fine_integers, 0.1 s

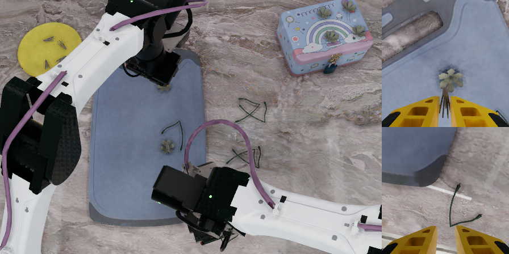R 122 -37 62, 3 0 -100, 33 -94 1, 17. L 426 77 64, 10 -5 -99, -47 -88 0, 9. Camera -1 -10 871, 36 2 -93, 1 -100 -2
12222,-3737,6165,30960,5275,484,1652,42636,7724,6360,30164,-7497,1676,938

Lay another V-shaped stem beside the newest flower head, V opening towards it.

11048,-4892,6065,31102,4558,193,1560,42835,7066,6330,30039,-7602,1976,538
